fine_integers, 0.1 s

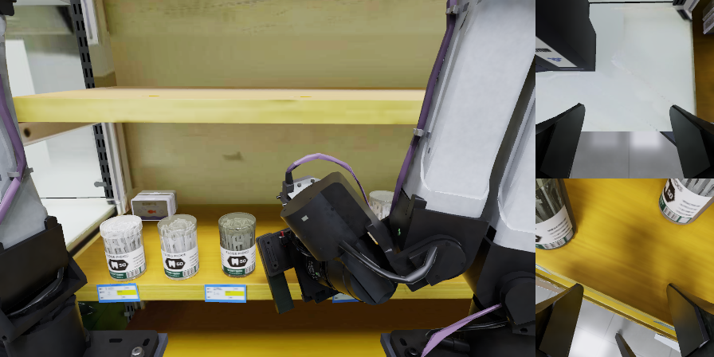R 162 -45 12, 86 32 -39, 40 -90 15, 87. L 189 505 230, 83 0 -56, 0 -100 0, 87. Camera -247 5 298, 95 0 -30, 0 -100 -1
16244,-4528,1181,-24513,-6450,-16677,8700,18933,50500,22970,27748,6,14636,8700

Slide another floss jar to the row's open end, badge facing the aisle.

16391,-2761,2937,-23885,-6008,-16917,8700,18940,50484,23000,27739,3,14646,8700
